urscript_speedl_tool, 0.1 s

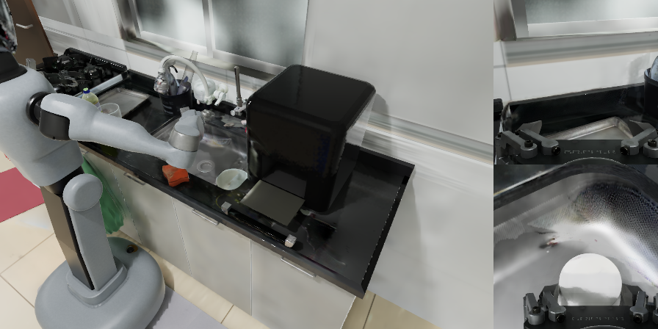R -307 958 1246, -24 79 57, 92 0 39, 72. L -779 695 1418, 72 27 64, 66 2 -75, 102. Camera 989, -1 67 74, 100 1 0

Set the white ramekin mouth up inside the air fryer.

speedl(in_tool([0.012, -0.019, -0.072, 0.03, -0.01, 0.03]), a=5) # right
rq_move(177) # right
speedl(in_tool([0.000, 0.000, 0.000, 0.00, 0.00, 0.00]), a=5) # left
rq_move(0) # left
